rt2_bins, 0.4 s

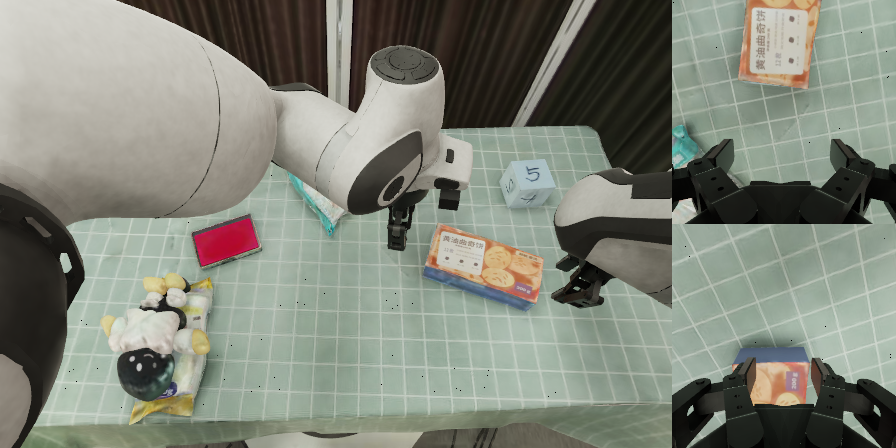R 414 -359 99, 2 12 -99, -95 31 2, 50. L 489 -94 130, 0 -13 -99, -99 16 -3, 85. Camera 133 -2 756, 48 3 -88, 6 -100 0

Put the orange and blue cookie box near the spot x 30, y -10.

0 129 124 119 129 128 128 105 132 119 97 128 129 119 1
